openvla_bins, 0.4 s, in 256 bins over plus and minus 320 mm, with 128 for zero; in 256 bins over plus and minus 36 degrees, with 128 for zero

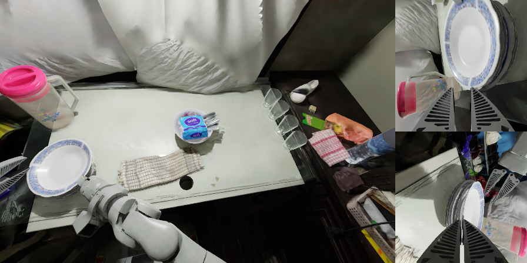R -391 162 581, -78 -12 62, -43 -60 -67, 4. L -592 113 573, 14 -47 87, -25 83 50, 37. Base. Camera 729, 14 -49 -86

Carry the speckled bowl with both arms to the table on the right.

131 123 119 129 126 131 0 125 129 111 128 128 128 106 128 128 128
